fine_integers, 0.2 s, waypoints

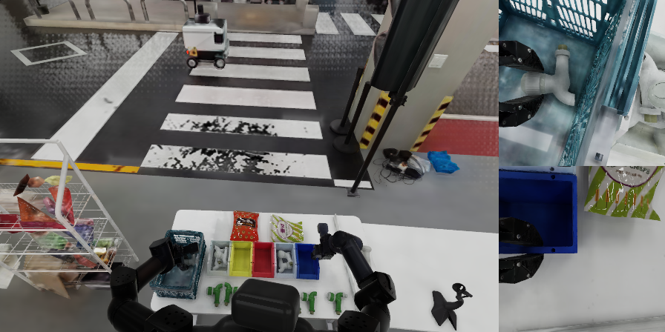R 496 -325 67, 18 0 -98, -2 -100 0, 10. L 458 397 30, 17 -12 -98, -95 -29 -13, 39. Camera -100 46 1386, 70 1 -72, 3 -100 1
49641,-32451,6690,31271,-298,2786,1021,45795,39732,3035,-24897,18733,-3338,3887

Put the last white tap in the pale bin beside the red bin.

49661,-32454,6721,31262,-285,2729,0,45693,40969,7030,-24903,18764,-3327,2364
